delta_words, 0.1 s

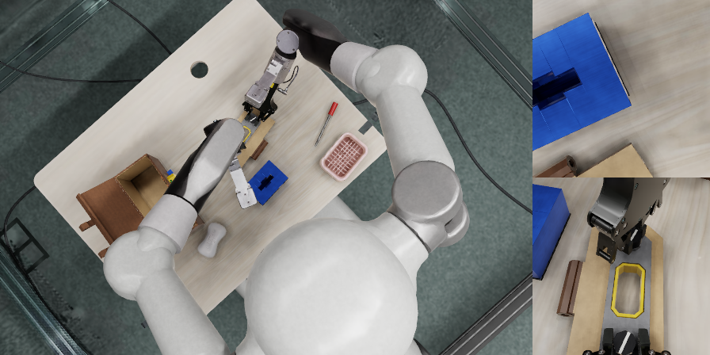R -35 1386 248, -39 65 -65, -85 0 52, 22. L -99 1383 153, -1 100 0, -92 -1 -39, 18. Camera 1421, 0 100 6, 100 0 0

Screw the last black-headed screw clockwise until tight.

R right 0 tipaway 0 open 11 L right 2 down 1 near 2 open 13
